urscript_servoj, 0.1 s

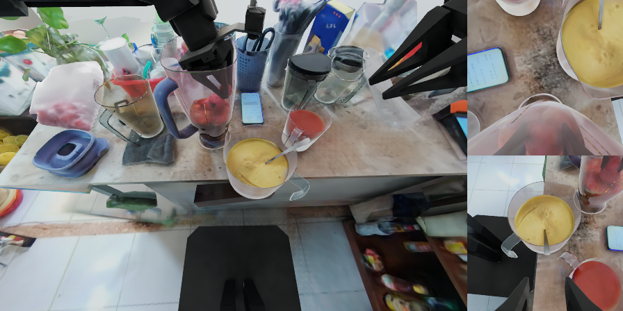R joints -82 68 67 -115 -112 46 68, 399 -182 257, -7 70 -71, 100 10 -1, 28. L joints 102 -31 -102 96 96 -42 -60, 500 40 178, -12 -37 -92, -97 25 2, 27. Torso joints 80. Base. Camera 217 25 381, 50 0 -86, -1 -100 0
servoj([-1.4369, 1.1936, 1.1710, -2.0125, -1.9490, 0.8055, 1.1931]) # right
rq_move(183) # right
servoj([1.7875, -0.5421, -1.7811, 1.6669, 1.6786, -0.7260, -1.0452]) # left
rq_move(185) # left
set_torso([0.080])
set_base([0.000, 0.000, 0.0000])

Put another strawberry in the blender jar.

rq_move(179) # right
servoj([1.7766, -0.5423, -1.7811, 1.6681, 1.6605, -0.7221, -1.0356]) # left
rq_move(187) # left
set_base([0.000, 0.000, 0.0004])
